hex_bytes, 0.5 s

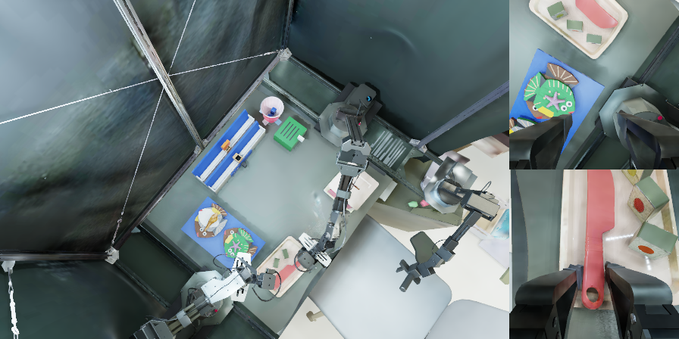R 185 1486 -39, -43 80 -42, -69 1 72, 21. L -59 1279 -81, 0 100 0, -13 0 -99, 52. Camera 1511, -1 97 22, 100 1 0

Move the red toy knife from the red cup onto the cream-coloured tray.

8017C17F68068067FFE7680080080080080080023E
